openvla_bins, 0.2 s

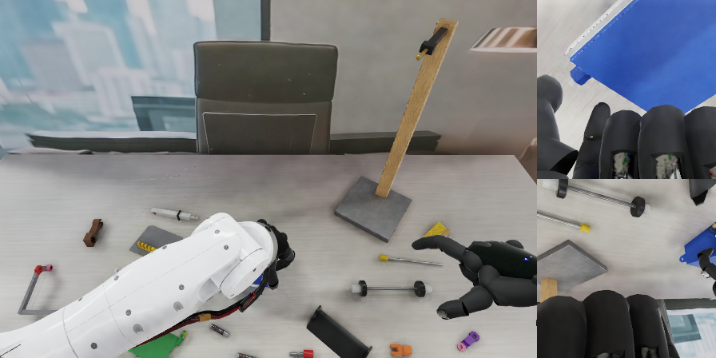R 279 169 516, -64 60 48, -5 59 -80, 92, tips -65 -86 195, -56 -215 199, -19 -117 104, -9 -115 98, 5 -116 88. L 10 197 670, 12 87 47, 15 -49 86, 31, tips -23 135 201, -16 170 194, -13 122 113, 1 121 103, 13 122 90. Camera 695, 0 -69 -73

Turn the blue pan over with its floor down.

128 128 128 128 128 128 242 128 128 128 128 128 128 128 128 128 128 128 128 128 128 128 128 135 133 127 128 128 84 128 128 128 128 128 128 128 128 128 128 128 128 128 128 128
